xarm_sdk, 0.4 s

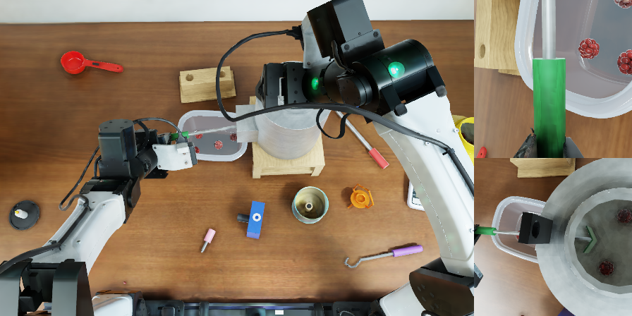R 360 -44 324, 39 37 -85, 19 -93 -32, 95. L 365 199 107, 70 -28 -66, -71 -18 -68, 15. Camera 30 33 898, 35 1 -94, 1 -100 -1
right.set_servo_cartesian([359.7, -44.3, 323.8, -159.5, -25.5, 2.6])
right.set_gripper_position(844)
left.set_servo_cartesian([364.6, 198.7, 106.9, -134.3, -18.7, -94.2])
left.set_gripper_position(130)

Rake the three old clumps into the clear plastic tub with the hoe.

right.set_servo_cartesian([359.7, -44.3, 323.7, -159.5, -25.5, 2.6])
right.set_gripper_position(846)
left.set_servo_cartesian([359.9, 188.5, 115.3, -132.7, -19.0, -90.9])
left.set_gripper_position(0)
